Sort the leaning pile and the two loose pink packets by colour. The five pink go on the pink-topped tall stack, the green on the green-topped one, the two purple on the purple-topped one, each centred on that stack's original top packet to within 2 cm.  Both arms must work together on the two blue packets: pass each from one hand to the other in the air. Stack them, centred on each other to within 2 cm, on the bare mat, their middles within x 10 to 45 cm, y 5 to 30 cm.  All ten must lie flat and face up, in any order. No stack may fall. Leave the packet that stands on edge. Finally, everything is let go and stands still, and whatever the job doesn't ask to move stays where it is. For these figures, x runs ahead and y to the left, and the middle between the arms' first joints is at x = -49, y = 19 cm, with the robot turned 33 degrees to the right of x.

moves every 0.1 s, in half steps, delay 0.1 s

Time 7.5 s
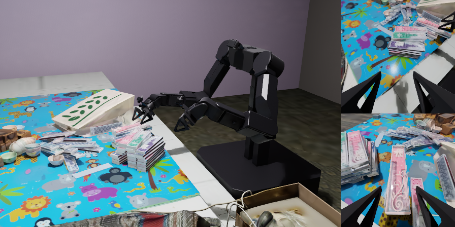C520 R444685727440559446433499574077e535671798 L501655632432570521528500596071e606652624

R506516501
R506514501
R506514501
R506514501
R506514501
R506510501
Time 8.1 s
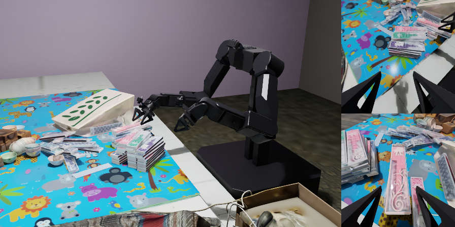C520 R445686727440560446433500574077e536672798 L501655632432570521528500596071e606652624

R502506500
hold
hold
hold
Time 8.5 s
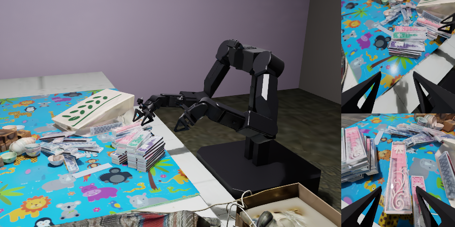C520 R445687727441560446433500574077e536672798 L501655632432570521528500596071e606652624

hold
R500496500
R500492500
R500492498
R500490498
R500490498
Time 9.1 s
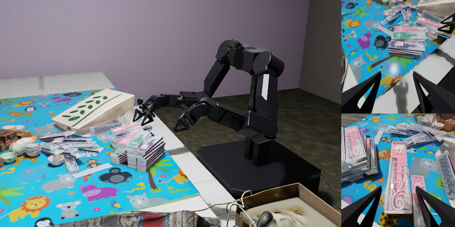C520 R445688727441560447433500574077e536672798 L501655632432570521528500596071e606652624

R500490498
R500492498
R500492498
R500494498
R500494498
R500494498
R500494498
R500494498
R500494498
R500494498
R500494498
R498496498
R498498500
hold
R498498500500502500460
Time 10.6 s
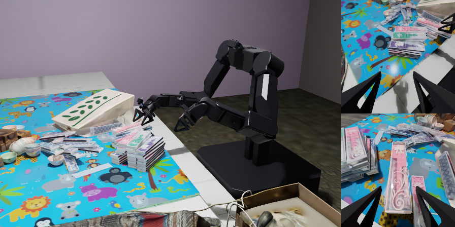C520 R445687727441560446433500574077e536672798 L501655632432570521528500596071e606652624

R498498500500502500460
R498498500498500500471
R498498502500500502488
R498498502500500500488
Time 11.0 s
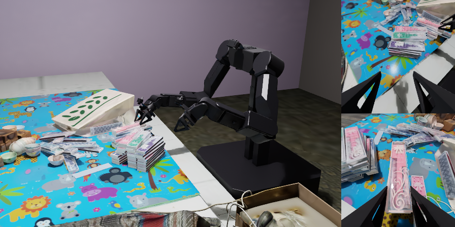C520 R445687727441560447433500574048e536672798 L501655632432570521528500596071e606652624

R500498500500500500488
R499462490500494500490
R498426480498486500490
R487402447497472504490
R470382421495466511490
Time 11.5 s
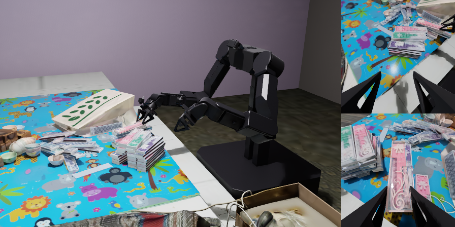C520 R450683723450563441425502566048e533670797 L501655632432570521528500596071e606652624

R461396416497470510490
R470438423499476504490
R483470426500476498490
R487476441500484498490
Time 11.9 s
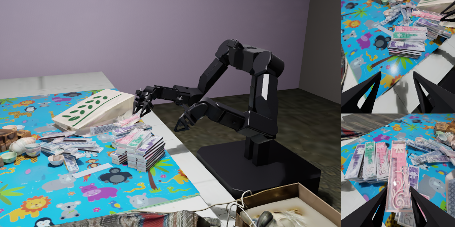C520 R446671711458561432414499552048e523662793 L501655632432570521528500596071e606652624

R482472438498484500490
R483480428496478502490
R480486422498478500490
R484484437500486500490
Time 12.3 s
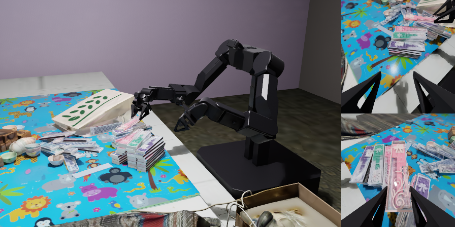C520 R446671698471560425407500537048e516655786 L501655632432570521528500596071e606652624

R483496460502490500490
R484506472500492502490
R483508474502494502490
R487500473502494502490
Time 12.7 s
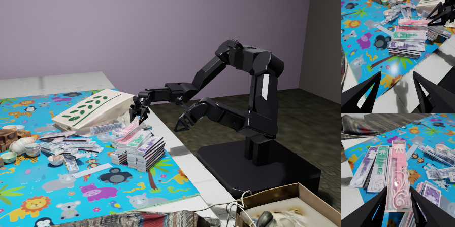C520 R445676693475560424405501532048e512650782 L501655632432570521528500596071e606652624

R485490474500494502490
R485484476499494504490
R484484482
R486486482500496502490
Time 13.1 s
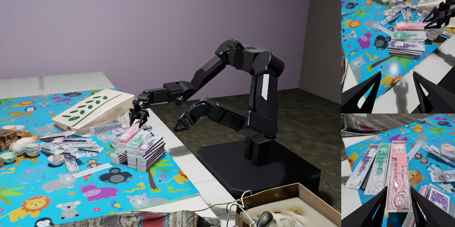C520 R445679690478560423404501528048e510648780 L501655632432570521528500596071e606652624

R485484480
R483482480502498504490
R484476484
R486474486
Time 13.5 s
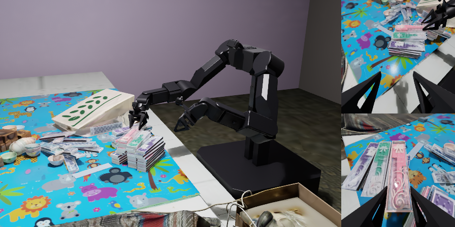C520 R445681689479561423404501527048e509646778 L501655632432570521528500596071e606652624

R488474487
R488474487
R488474487
R488474487
R489474489
R488474487
R489476489
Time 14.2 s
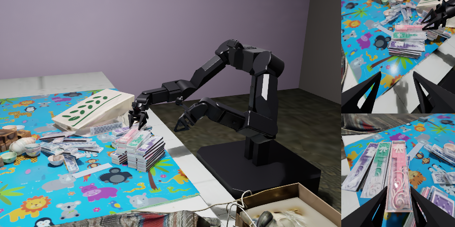C520 R445680688479561423404501527048e509645778 L501655632432570521528500596071e606652624

R489480493
R489480495
R489478493
R489478493
R489478495
R489478495
R489478493
R489478493
R489478495
R489478493
R489478493
R489480495
R489478495
R489478493
R489478493
R489478493
R489484493502500502490
R489490493504500501490
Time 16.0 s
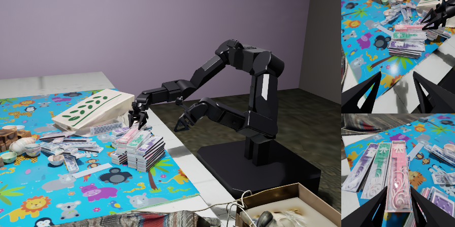C520 R444680688479561424404501527048e509645777 L501655632432570521528500596071e606652624

R493494493
R498502496
R496500497
R496498499
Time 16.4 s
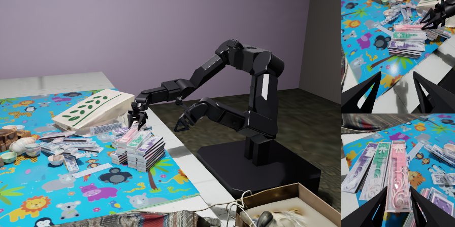C520 R444680687479562424404500526048e508644776 L501655632432570521528500596071e606652624

R496496499500500500521
R496494499500500500521
R496494499500500500516
R496492497
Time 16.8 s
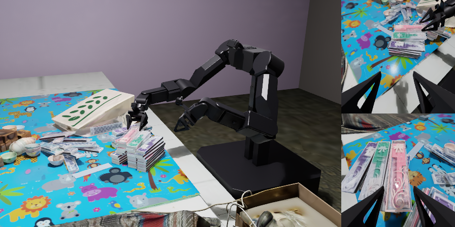C520 R444681688480562424404501527067e508644776 L501655632432570521528500596071e606652624

R496492497
R496492497
R496490497
R496460513500506502500
R497428527500514502500
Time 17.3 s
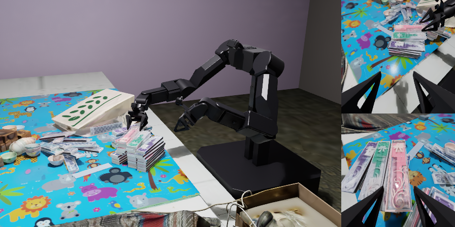C520 R444681688480564426404501527067e509644777 L501655632432570521528500596071e606652624

R500424546489520505500
R511472573492524503500
R512510597498528498500
R512514593496526499511
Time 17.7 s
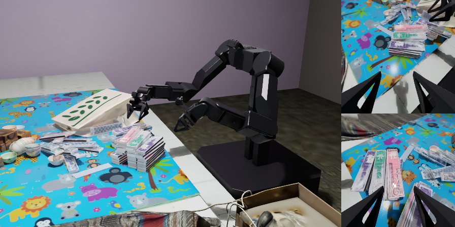C520 R444669698466563430410499543067e515653783 L501655632432570521528500596071e606652624

R512502583494524503511
R513506585496526502507
R512516563498516500500
R510530563500516500500
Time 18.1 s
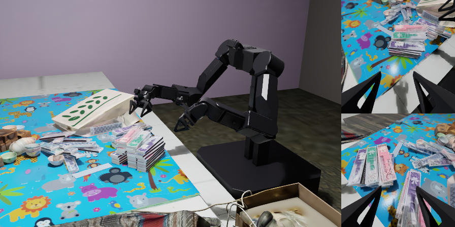C520 R445668709456560433416499554077e522662790 L501655632432570521528500596071e606652624

R507540572500522498500
R512550581500524498500
R512546567502518498500
R510540547502512500500
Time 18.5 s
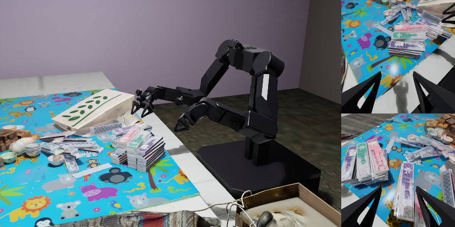C520 R446674720448560440424500565077e529667794 L501655632432570521528500596071e606652624

R504538536500512500500
R508548535502510498500
R512550535501508496500
R510544531501508496500
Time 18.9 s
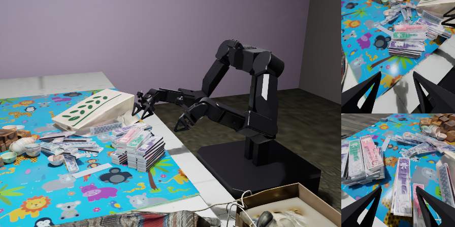C520 R446677722444559442428500569077e532669796 L501655632432570521528500596071e606652624

R506538532502508498500
R508536529502506498500
R510538529503506496500
R510540531503508496500
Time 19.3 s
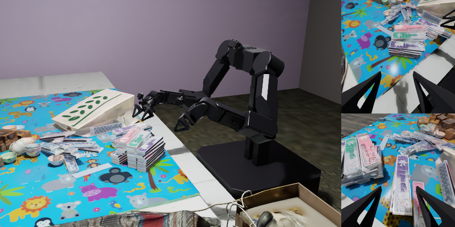C520 R446679724442559443429499571077e534671797 L501655632432570521528500596071e606652624

R508538529501506496500
R509534525501504496500
R509528521501504496500
R509526521
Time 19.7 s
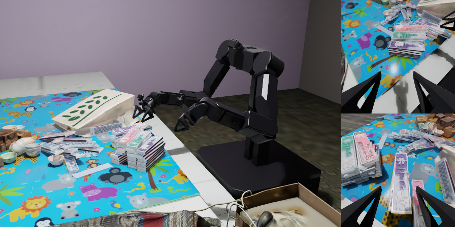C520 R445681725441558444431499572077e535671797 L501655632432570521528500596071e606652624

R509528521
R509528521
R509528521503504496500
R509528521503504496500
R510528519
R510528519
R510528519
R510526519
R510526519
R510526519
R510526519
R510526519
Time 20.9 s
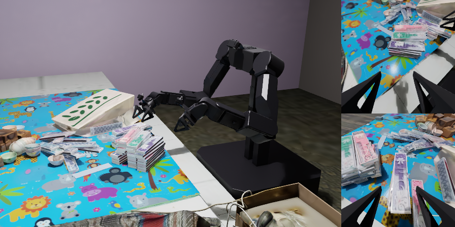C520 R446682726441559445431499573077e535671797 L501655632432570521528500596071e606652624

R508520515
R501506510
R497498508
R497498506
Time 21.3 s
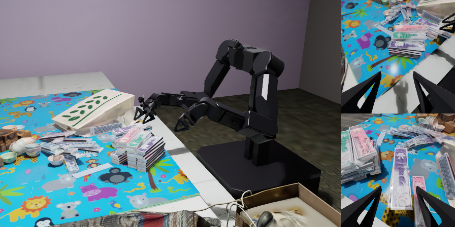C520 R447684727442560445432500573077e537672798 L501655632432570521528500596071e606652624

R497498506
R497498506
R497498506
R497498506
R499498504
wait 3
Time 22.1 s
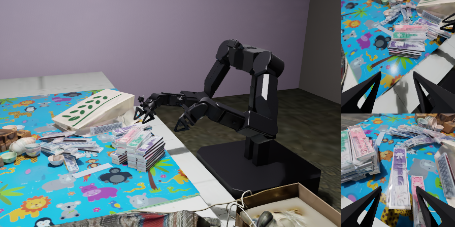C520 R446684727441560446432500573077e537672798 L501655632432570521528500596071e606652624

R498508500
R498516500
R498524502
R500528502
R502534504
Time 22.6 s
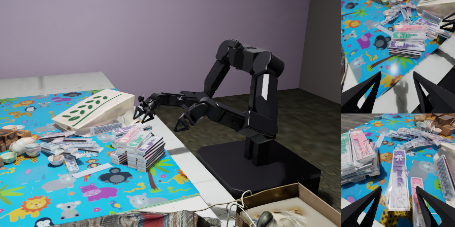C520 R445684727440558445432499574077e537672798 L501655632432570521528500596071e606652624

R504536501
R504536501
R504534501
R504528501
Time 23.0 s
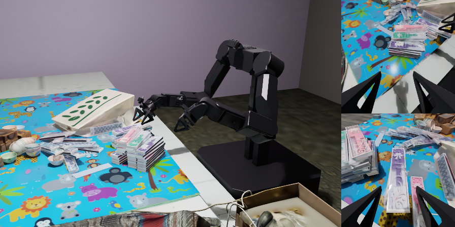C520 R445686728440558445433499574077e537672798 L501655632432570521528500596071e606652624

R506526501
R506524501
R506522501
R506520499
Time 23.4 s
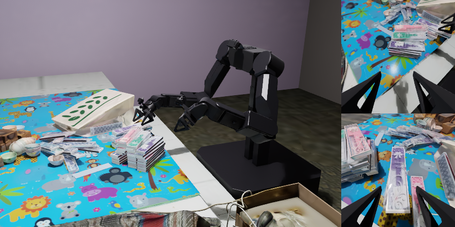C520 R445687728440558446433499574077e537672798 L501655632432570521528500596071e606652624

R506520499
R506520499
R506520499
R506520499
R506518499
R504512500
R502504500
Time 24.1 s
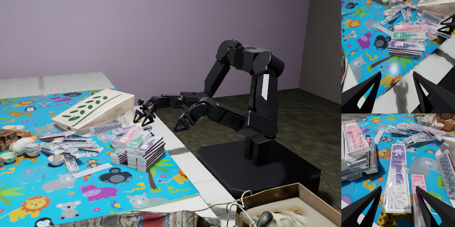C520 R446689728441560446433500574077e537672798 L501655632432570521528500596071e606652624

hold
hold
hold
R500500498500500500460
R500500498500500500460
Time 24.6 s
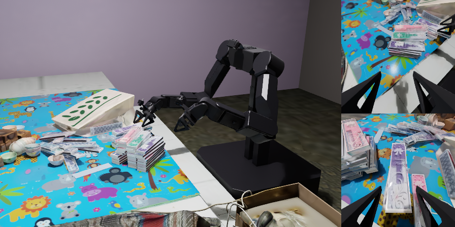C520 R446690728441560446432500574064e537673799 L501655632432570521528500596071e606652624

R500500500500500500471
R500500498500500500488
R500500500500500500488
R500500500500500500488
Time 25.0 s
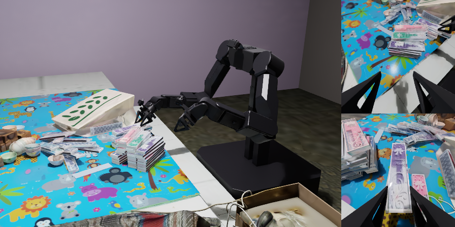C520 R446690728441560446432500574048e537673799 L501655632432570521528500596071e606652624

R501464496
R503430492
R506396471496494502490
R507366447491486507490
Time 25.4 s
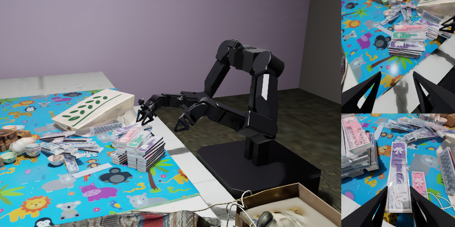C520 R448688729444565448432499573048e537672798 L501655632432570521528500596071e606652624

R506368431489484511490
R502372415488486516490
R512392406488484514490
R522412405489484509490
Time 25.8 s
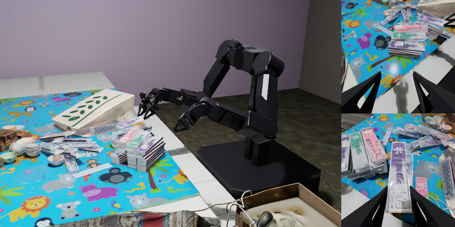C520 R452676721448565444427500568048e534671795 L501655632432570521528500596071e606652624

R521418409491484509490
R519418409489484511490
R521426409489484511490
R523434408491484509490
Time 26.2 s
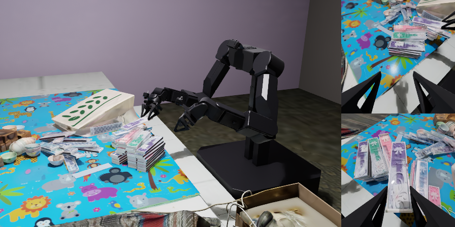C520 R459672706454564438420501560048e533671787 L501655632432570521528500596071e606652624

R525442410493486509490
R523448410493486509490
R523458412493486507490
R522464415495486505490
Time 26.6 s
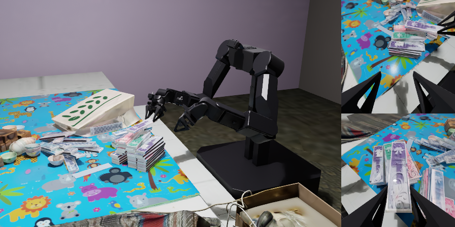C520 R466671693459563434415501553048e533670780 L501655632432570521528500596071e606652624

R522468415495486507490e469472464
R520472415495486507490e468470468
R519476427497484506490
R506470449495492505490
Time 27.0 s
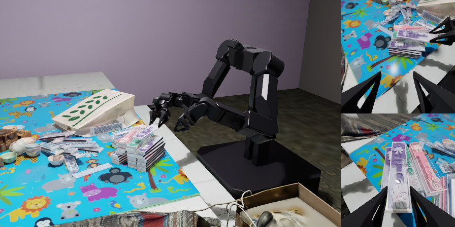C520 R472674681464563431411500546048e532669776 L501655632432570521528500596071e606652624

R502472453495494505490
R501474456493494505490
R497482462497494504490e472476487
R496478466497494506490e469474492
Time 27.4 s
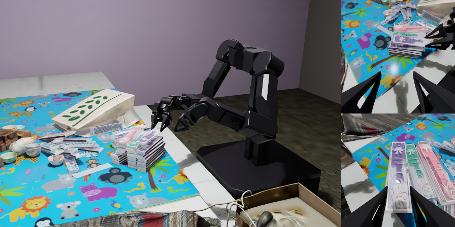C520 R476679675468562429410502543048e532668774 L501655632432570521528500596071e606652624

R492472471497494508490
R480470482495500507490
R478470485497500506490
R484470482497498506490e471476496
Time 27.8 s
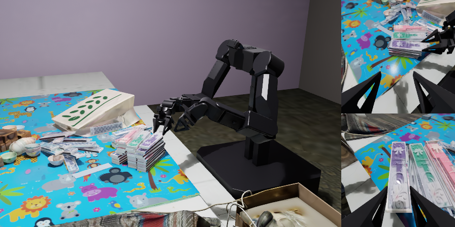C520 R478681672470562428408502540048e531667773 L501655632432570521528500596071e606652624

R485470480497498506490e469474496
R482466484497498506490
R476460487495500507490
R478458489495500507490
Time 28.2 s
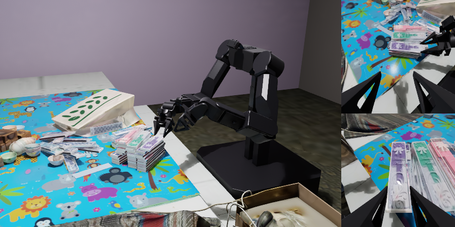C520 R479683671470562428408501539048e530667773 L501655632432570521528500596071e606652624

R478458489497500506490
R478458489497500506490
R478456489495500507490
R478456489495500507490
R479458491497500506490
R479458491497500506490
R478456489495500507490
R478456489495500507490
R479458491497500506490
R479458491497500506490
R478456489495500507490
R478456489495500507490
R479458491497500504490
R479458491497500506490
R478456489495500507490
R478456489495500507490
R479458491497500506490
R479458491497500506490
R478458489495500507490
R477458491495500507490
R479458491497500506490
R477458491497500506490
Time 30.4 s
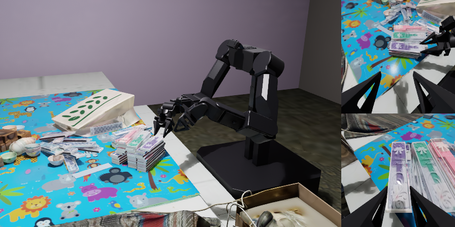C520 R478683671470562427408501539048e529666774 L501655632432570521528500596071e606652624

R478456489495500507490
R478456489495500507490
R479456491497500506490
R479456491497500506490
R475456491495500507490
R473456491495500507490
R473458493497500506490
R473456493497500504490e470474500
R475456491495500505490e470476500
R475458491497500508490
R478458489497500506490
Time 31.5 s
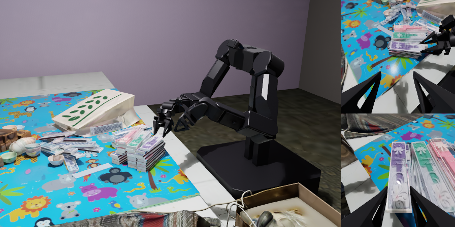C520 R478683671471562427408502539048e528665774 L501655632432570521528500596071e606652624

R478458489497500506490
R478456489497500506490
R478456489497500506490
R478456489495500507490
R478458489495500507490
R478458489497500506490
R479458491497500506490
R480456488495500507490
R480456488495500507490
R480458488497500506490
R480458488497500506490
R480456488495500507490
R480456488495500507490
R480458488497500506490
R480458488497500506490
R480456488495500507490
R480456488495500507490
R481458490497500506490
R480458488497500506490
R480456488495500507490
R476454487495500507490
R472454483497500506490
R468454482497500506490
R468454482495500507490
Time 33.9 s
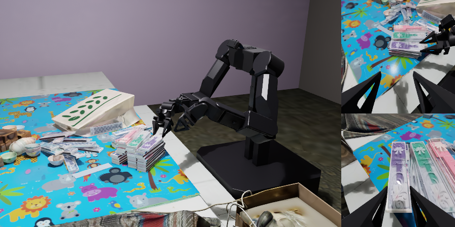C520 R476683671470563428408501539048e527665774 L501655632432570521528500596071e606652624

R476456483495500507490
R480456484495498505490e475476491
R482454482495498505490e475476491
R480454486497500506490
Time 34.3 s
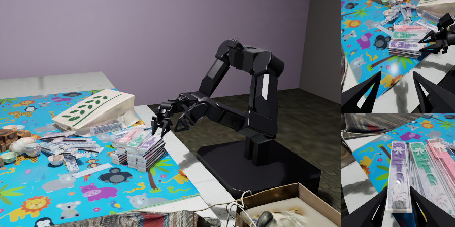C520 R476683670471562427408502538048e526664774 L501655632432570521528500596071e606652624

R477456491497502506490
R478454489495500507490
R478454489495500509490
R478454489497500506490
R478456489497500506490
R478454489495500509490
R478454489495500507490
R478454489497500506490
R479456491497500506490
R478454489495500507490
R478454489495500507490
R479454491495500507490
R479454491495500507490
R479454491495500507490
R477456491497500506490
R477454491495500507490
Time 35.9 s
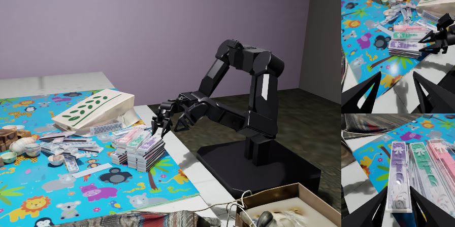C520 R475682670470562427408502539048e526663774 L501655632432570521528500596071e606652624

R481462490497500506490
R487472494
R487474494
R489472493
R489474493
R494476497500500502490
R498478498502500502490
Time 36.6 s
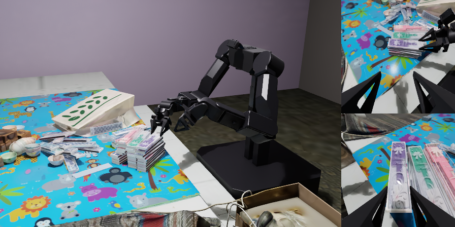C520 R475681670470563428408501539048e525662773 L501655632432570521528500596071e606652624

R500482496
R499488494
R497494494
R498500496e488490503
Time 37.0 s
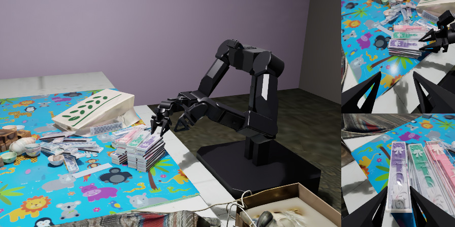C520 R475681670470562428408501539048e525662774 L501655632432570521528500596071e606652624

R500502498e488490503
R498500500
R492492497500500500514
R494490497500500500513
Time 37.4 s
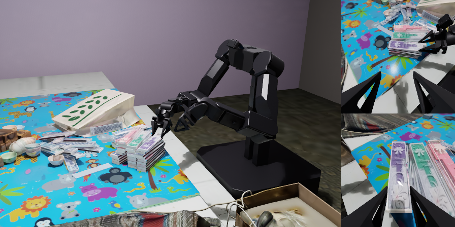C520 R476683670470562428408500539049e524662774 L501655632432570521528500596071e606652624

R492490497500500500510
R493484495
R491484495
R493484495
R485456510498504502500
R477426525498508502500
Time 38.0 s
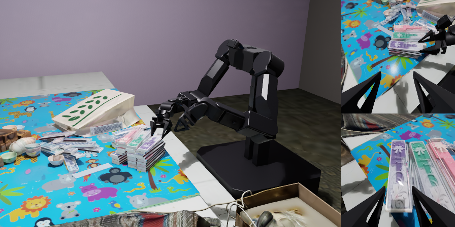C520 R476684671470564429408500539059e524662775 L501655632432570521528500596071e606652624

R467416542493512505500
R460420551489514507500
R463440557493514505500
R465458561494516503519
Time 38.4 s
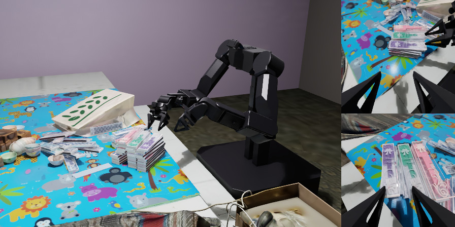C520 R468674682462564433412499548059e523662781 L501655632432570521528500596071e606652624

R469470562492516503519
R476484565494514501512
R479498571496514499500
R476502569496516499500
